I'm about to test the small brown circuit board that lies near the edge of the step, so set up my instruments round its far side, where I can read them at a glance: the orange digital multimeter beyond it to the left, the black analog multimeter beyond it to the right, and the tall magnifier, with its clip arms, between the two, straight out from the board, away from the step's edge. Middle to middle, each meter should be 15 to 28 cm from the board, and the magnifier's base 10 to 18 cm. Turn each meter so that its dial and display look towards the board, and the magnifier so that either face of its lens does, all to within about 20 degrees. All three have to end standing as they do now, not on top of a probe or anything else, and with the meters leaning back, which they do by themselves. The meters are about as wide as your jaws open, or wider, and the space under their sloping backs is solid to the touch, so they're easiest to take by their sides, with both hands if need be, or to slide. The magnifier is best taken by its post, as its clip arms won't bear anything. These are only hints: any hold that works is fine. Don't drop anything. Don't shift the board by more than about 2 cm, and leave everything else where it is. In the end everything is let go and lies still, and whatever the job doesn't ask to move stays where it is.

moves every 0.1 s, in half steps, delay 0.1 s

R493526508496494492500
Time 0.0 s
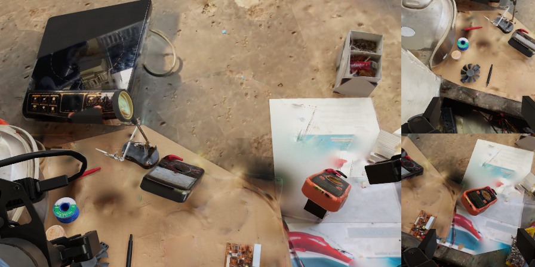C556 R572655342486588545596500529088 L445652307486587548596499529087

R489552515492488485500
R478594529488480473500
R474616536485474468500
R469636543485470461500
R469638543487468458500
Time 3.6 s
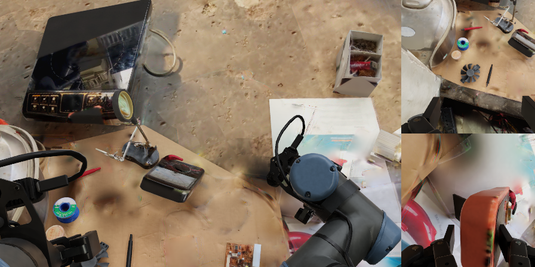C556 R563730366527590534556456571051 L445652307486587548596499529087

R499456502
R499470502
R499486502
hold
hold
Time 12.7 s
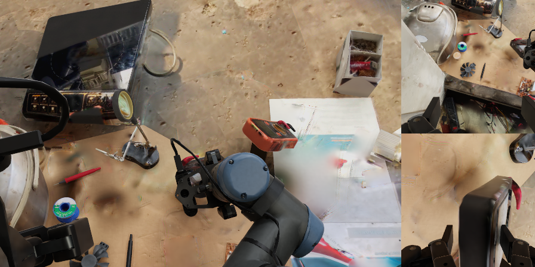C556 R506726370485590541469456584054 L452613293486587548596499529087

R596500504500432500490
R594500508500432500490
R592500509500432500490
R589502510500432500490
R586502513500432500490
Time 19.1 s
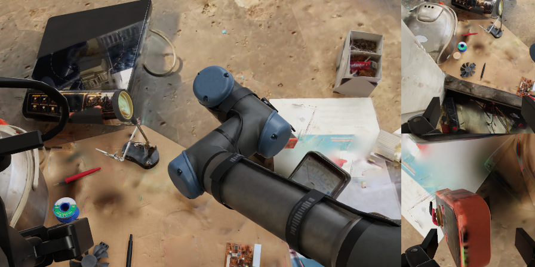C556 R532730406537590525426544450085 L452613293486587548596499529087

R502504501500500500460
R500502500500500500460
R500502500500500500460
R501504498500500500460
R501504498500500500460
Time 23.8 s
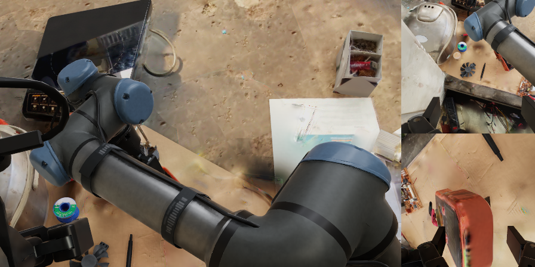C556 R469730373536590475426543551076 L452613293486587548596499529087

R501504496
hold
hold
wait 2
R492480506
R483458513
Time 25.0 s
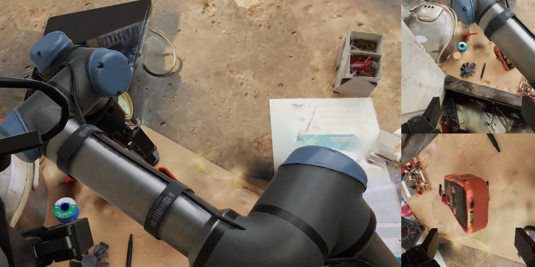C556 R465711380544589487423545546077 L452613293486587548596499529087

R505408569546440475486
R493418561549440480500
R485420558549442485500
R461436548547446492500
R443446545544450495500
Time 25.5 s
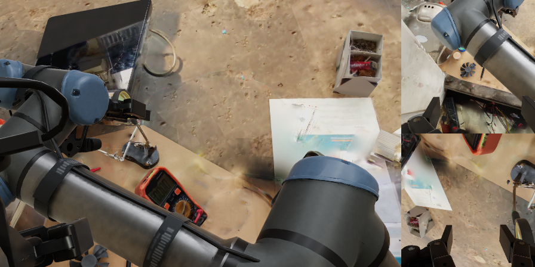C556 R464691395552575542414545525056 L452613293486587548596499529087

R422474527536460499500
R415496514530466499500
R426514501520476502500
R442520498516482501500
R471514499508492501500
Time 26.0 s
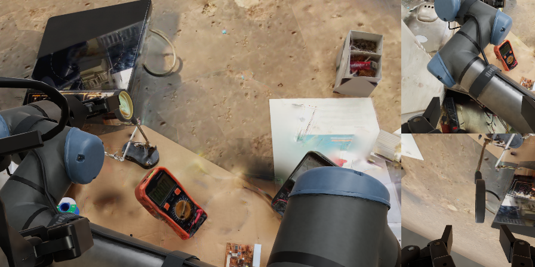C556 R447688400535560571409541510056 L452613293486587548596499529087

R488508498
hold
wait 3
R513514513
R524526525
R531538540
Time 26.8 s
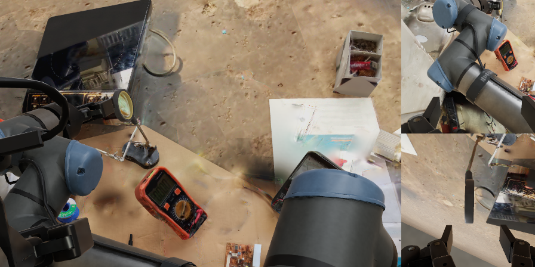C556 R446691401534559574409541509056 L452613293486587548596499529087

R532540544500498500500
R527538545
R522534541
R513524530
R510520522
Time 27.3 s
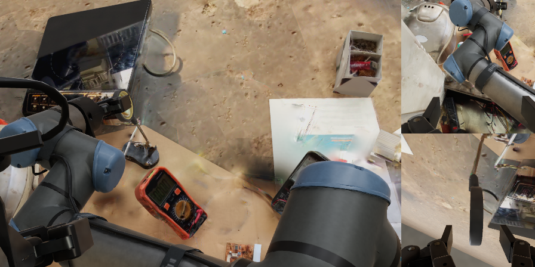C556 R452698409533559574409541508056 L452613293486587548596499529087

R504512512500500500460
R503508509500500500460
R501504503500500500460
R501502503500500500461
R500502500500500500476
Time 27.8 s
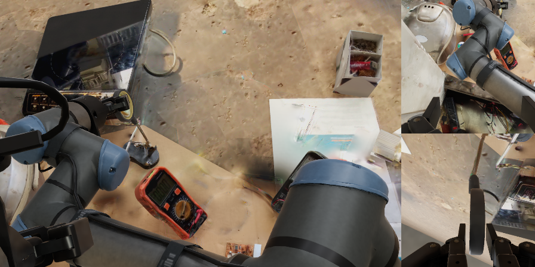C556 R453701412533559574409541508021 L452613293486587548596499529087

R500500500500500500484
R500500500500500500484
R500500500500500500484
R500486500
R500472500
R500458500
R500450500
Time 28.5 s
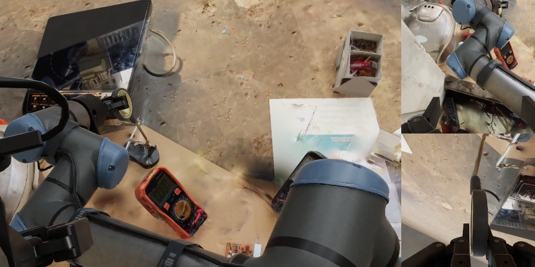C556 R453699412533559574409541508017 L452613293486587548596499529087

R500464500
R500480500
R499492502
R499492502
R500492500
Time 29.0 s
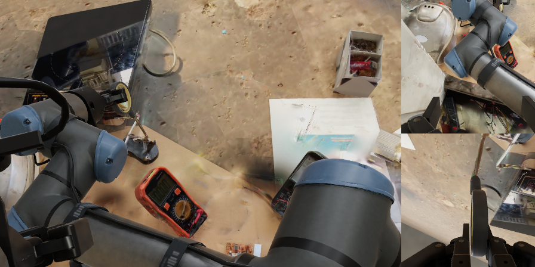C556 R453694412533559574409541508017 L452613293486587548596499529087

hold
hold
hold
hold
R523492507500490500490
R548486516500478500490
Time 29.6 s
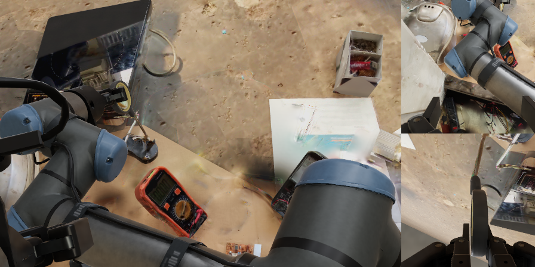C556 R453694412532559574409541507017 L452613293486587548596499529087

R590476521500458500490
R611474522500446500490
R631472511500436500490
R630474503500432500490
R623480484500430500490
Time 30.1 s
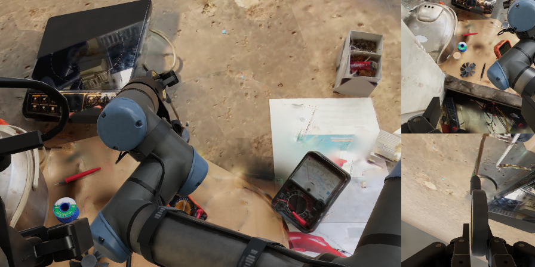C556 R475689416503559581413541473017 L452613293486587548596499529087

R616484473500428500490
R605492450500428500490
R600496438500428500490
R586504419500428500490
R581506409500430500490
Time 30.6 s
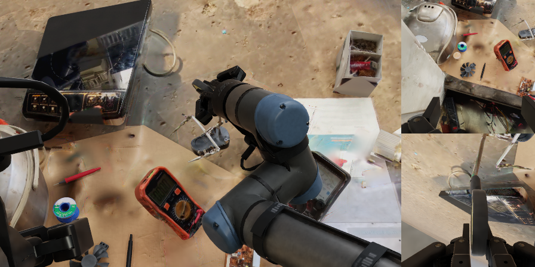C556 R501686406459559569441541430017 L452613293486587548596499529087

R570514390502430501490
R562516381501432503490
R546522380499438502490
R535520385500444500490
R524524402500456500490
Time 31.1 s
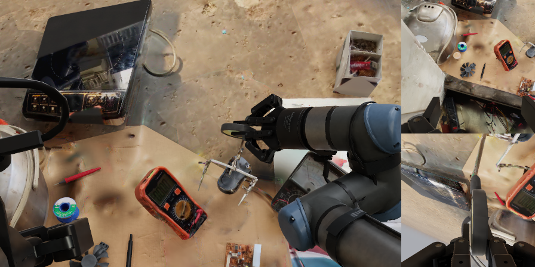C556 R515689384430559541481540411017 L452613293486587548596499529087

R520528414500464500490
R509538446500478500490
R504546468500486500490
R501538492
R502528494
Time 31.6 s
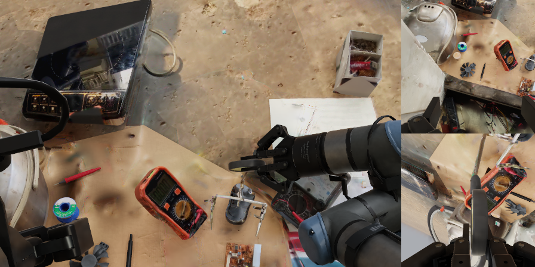C556 R519698367422559522505541409017 L452613293486587548596499529087

R501512498
R499508497
R498504499500500500539
R498506499500500500539
R498504499500500500539
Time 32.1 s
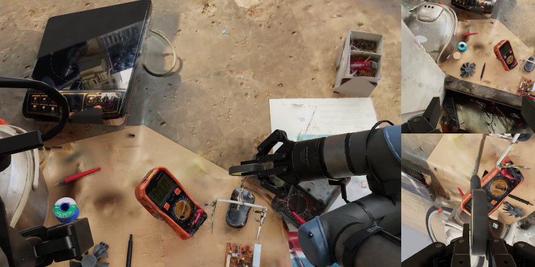C556 R519700366422559522505541409022 L452613293486587548596499529087

R498504499499500502529
R500504500500500500518
R501504498500500500506
hold
hold
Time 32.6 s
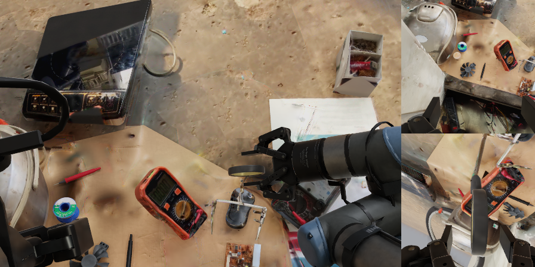C556 R519701366422559522505541409056 L452613293486587548596499529087

hold
hold
R521484494500500500532
R542468488500500500532
R569438470500500500531
R578422456500500500519
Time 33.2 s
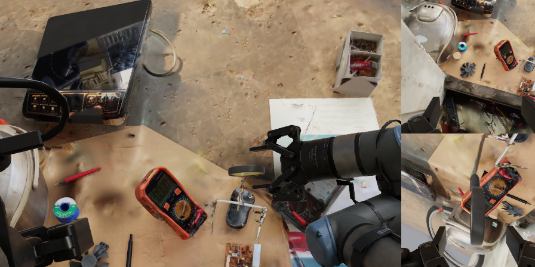C556 R524697365422559522505541409075 L452613293486587548596499529087

R570412441500500500508
R553416435
R534432442
R526448454
R512474477
